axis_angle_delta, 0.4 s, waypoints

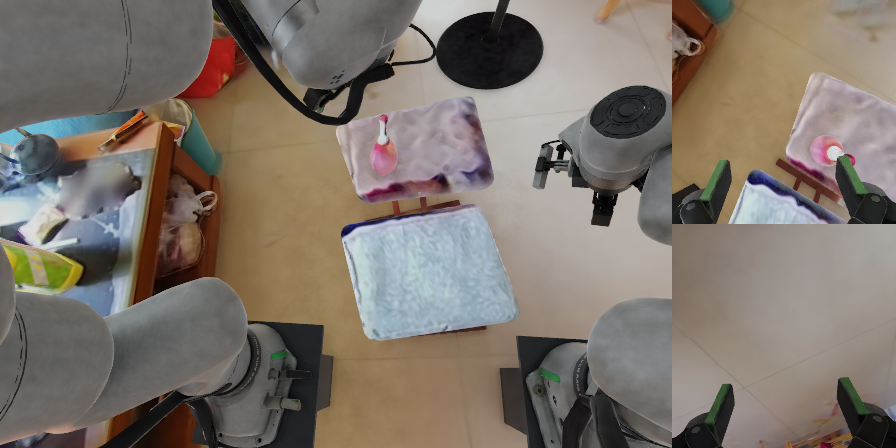R 357 -389 421, 14 -37 -92, 95 -21 23, 91. L 479 125 610, 30 37 -88, 65 -75 -9, 91. Camera 4 -5 1130, 37 20 -91, 8 -98 -18

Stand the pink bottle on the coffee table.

right position: -11.0 7.8 -13.6; rotation: 0.42 0.54 0.73 33.7
left position: 0.9 -10.7 -8.0; rotation: -0.04 -0.64 0.77 10.5
